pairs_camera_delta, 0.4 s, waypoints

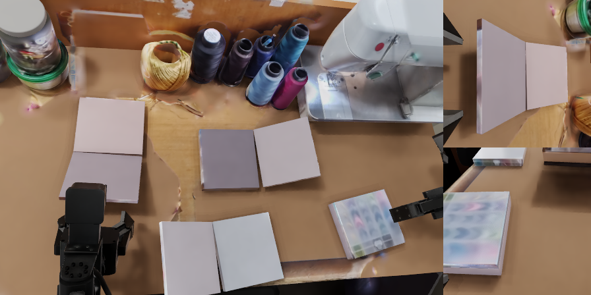R 347 141 763, -78 37 50, 56 8 82, 107. L -211 122 639, -18 -31 93, 98 7 21, 74. Camera 735, 21 -34 -92

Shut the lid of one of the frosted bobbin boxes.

R: position x=-24 y=+14 z=+16 rotation rx=-0.2 ry=-0.1 rz=+0.1 | L: position x=-2 y=-28 z=+22 rotation rx=+0.1 ry=+0.0 rz=+0.2 grip=-1
